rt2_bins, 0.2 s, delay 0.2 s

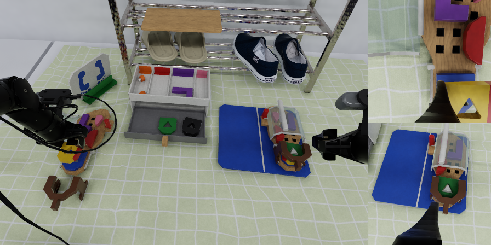R 270 -277 201, 65 6 -76, 8 -100 -1, 65. L 318 314 71, 22 -9 -97, -2 -100 9, 51. Camera -20 18 579, 64 1 -77, 5 -100 2

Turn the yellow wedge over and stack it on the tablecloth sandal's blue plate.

0 128 128 128 128 128 128 87 126 129 125 128 127 128 228
